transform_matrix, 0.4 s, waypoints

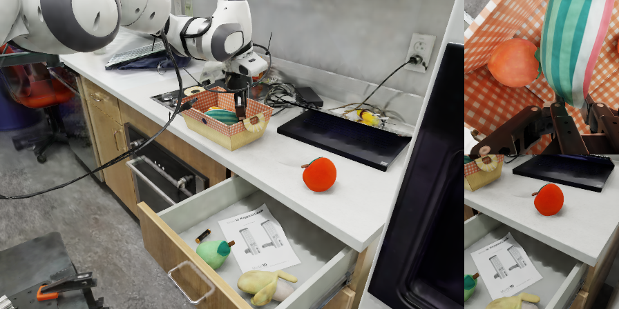R 759 286 265, 14 3 -99, 63 76 11, 22. Camera 179 -447 695, 51 69 -51, 81 -59 0
matrix: -0.760 0.635 0.137 0.759 0.644 0.765 0.029 0.286 -0.086 0.110 -0.990 0.265; gripper: 0.022

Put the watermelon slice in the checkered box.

matrix: -0.756 0.634 0.160 0.771 0.649 0.759 0.056 0.296 -0.086 0.146 -0.985 0.233; gripper: 0.005
